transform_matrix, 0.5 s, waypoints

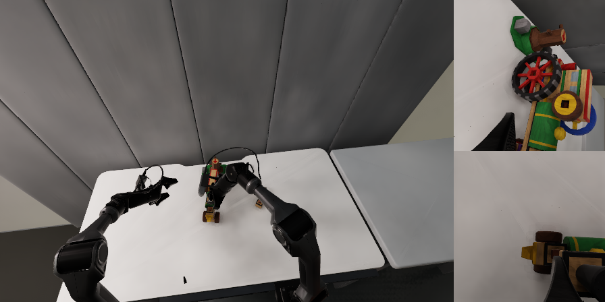R 364 -1 205, 8 49 -87, 98 -18 -2, 31. L 435 169 202, 55 -65 -53, 17 -54 83, 90. Camera -75 -47 1007, 65 -4 -76, -9 -100 -3
right matrix: 0.167 0.983 0.076 0.364 0.850 -0.183 0.494 -0.001 0.500 -0.018 -0.866 0.205; gripper: 0.031
left matrix: 0.819 0.172 0.548 0.435 0.545 -0.535 -0.645 0.169 0.182 0.827 -0.532 0.202; gripper: 0.090

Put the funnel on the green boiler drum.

right matrix: 0.150 0.985 0.084 0.366 0.839 -0.172 0.516 0.005 0.523 -0.006 -0.853 0.208; gripper: 0.000
left matrix: 0.818 0.170 0.550 0.435 0.545 -0.538 -0.644 0.170 0.186 0.826 -0.532 0.202; gripper: 0.091
